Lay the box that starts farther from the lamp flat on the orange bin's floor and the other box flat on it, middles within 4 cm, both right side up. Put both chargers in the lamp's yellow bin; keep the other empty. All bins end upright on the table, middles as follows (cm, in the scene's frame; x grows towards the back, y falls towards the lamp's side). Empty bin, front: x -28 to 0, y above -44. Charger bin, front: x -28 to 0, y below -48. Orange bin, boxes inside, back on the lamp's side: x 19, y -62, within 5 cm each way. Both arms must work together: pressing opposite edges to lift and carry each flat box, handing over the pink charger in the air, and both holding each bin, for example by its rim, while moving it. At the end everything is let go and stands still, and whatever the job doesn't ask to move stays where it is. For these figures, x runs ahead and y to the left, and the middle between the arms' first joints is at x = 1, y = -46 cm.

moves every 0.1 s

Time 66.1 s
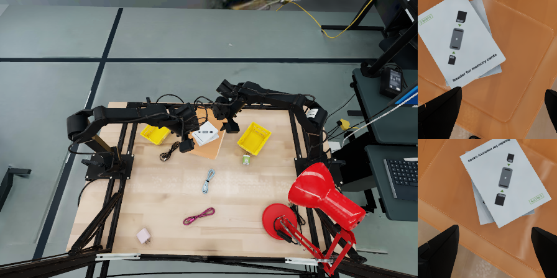C565 R510701367458590489475500597055 L479704346540592503515497401065

L507507445497512505500
L504508436498514506500
L500508430498515507500
L494508425498517508500
L486508422499518508500
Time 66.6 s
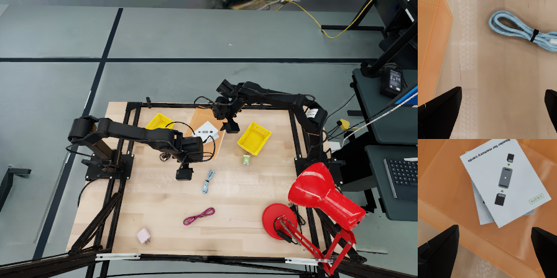C565 R510701367458590489475500597055 L479707313528596491489494401065

L478508421500519508500
L470508423501519509500
L464507427502519509500
L457507431503519508500
L452506437504518507500
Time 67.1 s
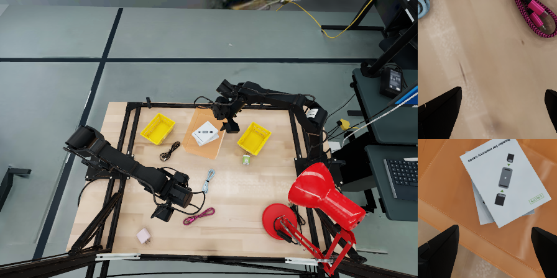C565 R510701367458590489475500597055 L462710276510599487458493410065

L449506445505518506500
L448506453505517505500
L448505460505516505500
L451504468505514504500
L455503475505513503500
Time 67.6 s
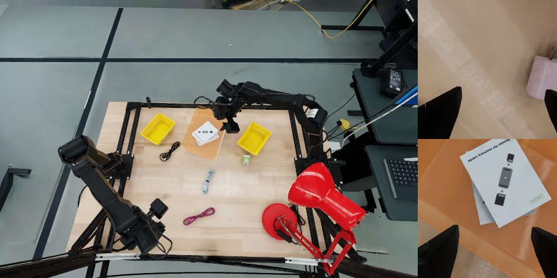C565 R510701367458590489475500597055 L437712254500600494434496425065

L461503481505511502500
L468501486503509501500
L476501491502507501500
L486502496502504501500
L494501500
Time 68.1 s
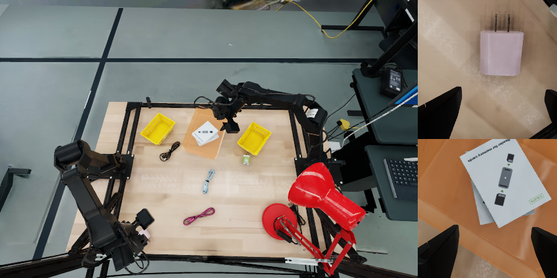C565 R510701367458590489475500597055 L424713249498600499425498434065

hold
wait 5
R500500500
R500501498500501499500
R501502495499503497500
R502502493498505497500
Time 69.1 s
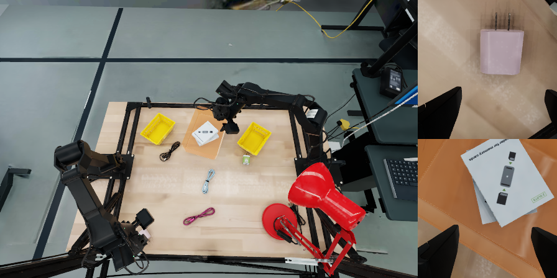C565 R510702366460591490477501597055 L424713249497600500425498433065

R502503492497507497500
R502505490496509496500
R503504488496511495500
R505505486496512494500
R506506485496513494500
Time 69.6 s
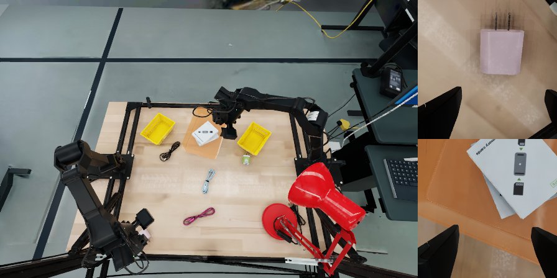C565 R512704361466594492495507600055 L424713249497600500425498433065

R506506484496515494500
R507507483496517493500
R508508483497517493500
R509507483497518493500
R510507482497519493500
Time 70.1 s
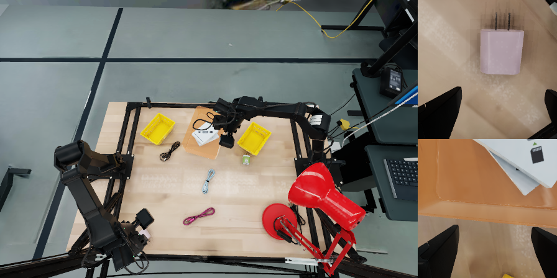C565 R516707352476597496526510596055 L424713249497600500425498433065

R510506482498520493500
R511507482499521493500
R512506482500521493500
R513506483501522494500
R514506483502522495500
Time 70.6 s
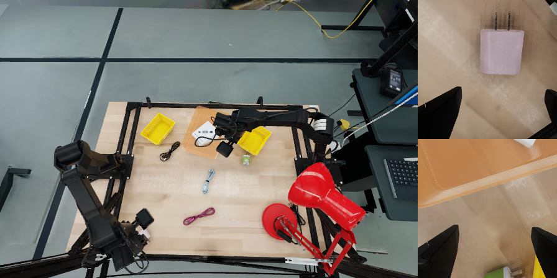C565 R521710344487599504559504580055 L424713249497600500425498433065

R514506483502522495500
R514505485503522496500
R514504486503521497500
R515504487504521498500
R515504487505521498500
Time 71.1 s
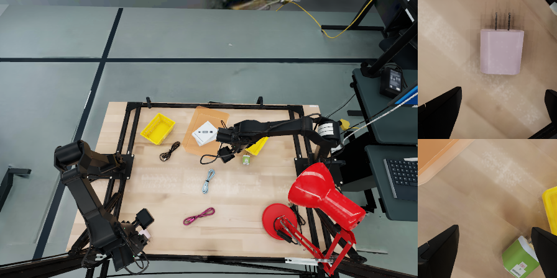C565 R528712337497599515585495553055 L424713249497600500425498433065

R515504489505520498500
R514503490505520500500
R513501491506519501500
R513502491506518501500
R512501492506517502500
